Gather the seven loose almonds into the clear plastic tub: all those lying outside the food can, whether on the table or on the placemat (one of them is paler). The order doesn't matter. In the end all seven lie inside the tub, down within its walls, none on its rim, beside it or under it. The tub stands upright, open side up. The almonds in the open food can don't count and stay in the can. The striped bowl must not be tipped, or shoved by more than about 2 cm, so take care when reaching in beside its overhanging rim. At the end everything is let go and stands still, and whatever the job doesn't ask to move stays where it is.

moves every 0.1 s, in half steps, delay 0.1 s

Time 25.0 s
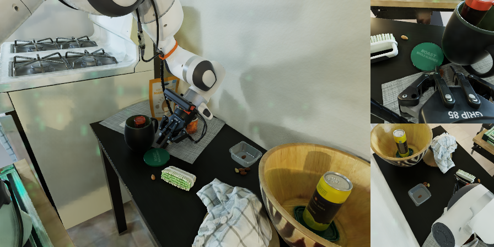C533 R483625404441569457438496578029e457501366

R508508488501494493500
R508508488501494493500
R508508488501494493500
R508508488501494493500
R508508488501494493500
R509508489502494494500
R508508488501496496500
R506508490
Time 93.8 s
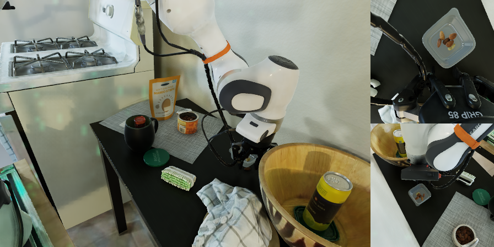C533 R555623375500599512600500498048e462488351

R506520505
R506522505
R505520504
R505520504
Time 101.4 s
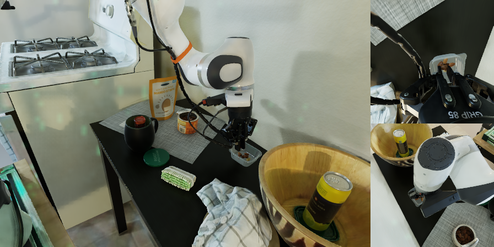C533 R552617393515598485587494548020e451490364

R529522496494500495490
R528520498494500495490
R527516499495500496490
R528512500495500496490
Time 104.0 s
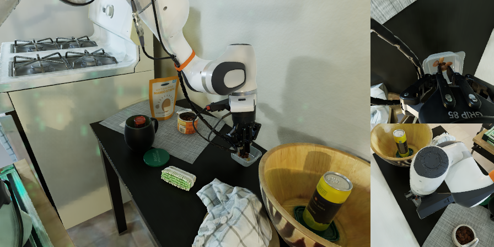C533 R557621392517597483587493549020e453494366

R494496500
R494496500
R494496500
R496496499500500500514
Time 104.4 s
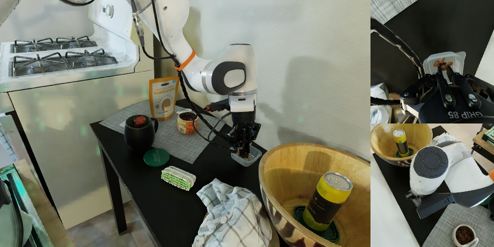C533 R556621392517597482587494549020e453494366

R494496500500500500509
R494496500500500500509
R494496500
R494496500
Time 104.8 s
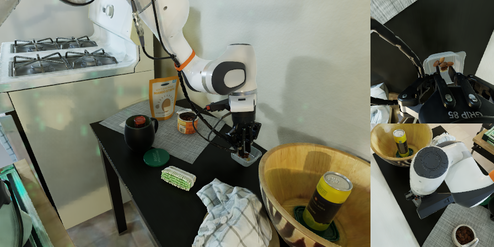C533 R556621392517597482587494549028e453494366

R494496500
R494496500
R496496499
R496496499
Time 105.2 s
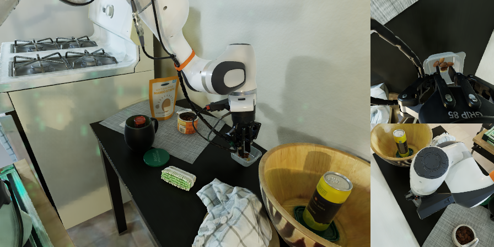C533 R556621392517597482587494549028e453494366

R497498497
R495498496
R492474501
R488450505
R480408512
R474376515
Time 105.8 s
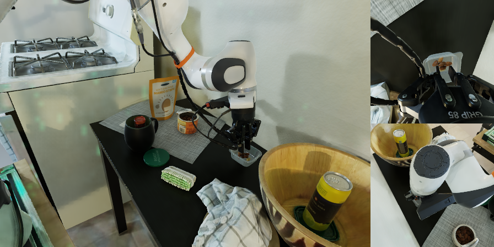C533 R556619393517597482587494549028e453493366

R470370514
R468378510
R473422501
R481462492
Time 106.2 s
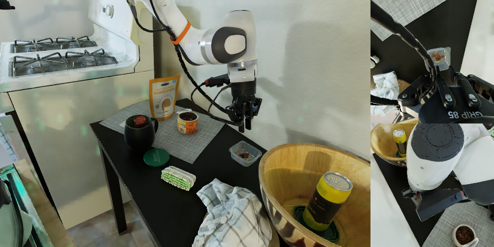C533 R554599398517597483587493549028e447484363

R488494487
R493508486
R496508492
hold
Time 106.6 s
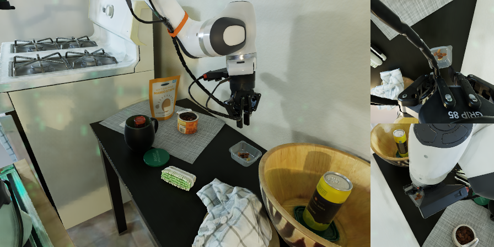C533 R551596396516597482587495548028e445480361

R506498505
R508496506
R509498505
R507498504
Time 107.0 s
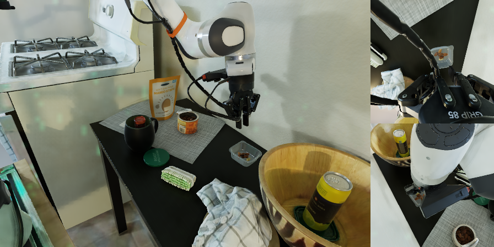C533 R551596396516597482587495549028e444480361

R506500502
R505500504
R503500503
R503500503
R503500503
R503500503
R503500503
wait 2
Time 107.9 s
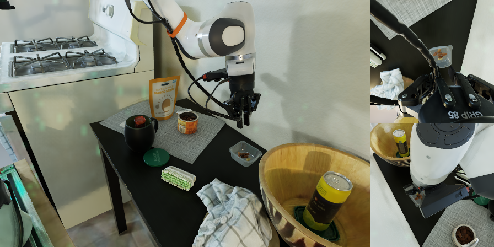C533 R551596396517597482587494549028e444480361

hold
hold
hold
hold
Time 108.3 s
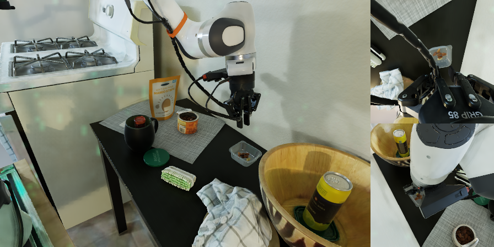C533 R552596396517597482587494549028e444480361

hold
hold
hold
hold
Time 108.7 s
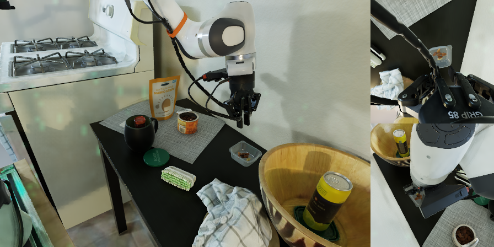C533 R552596396517597482587494549028e444480361

done
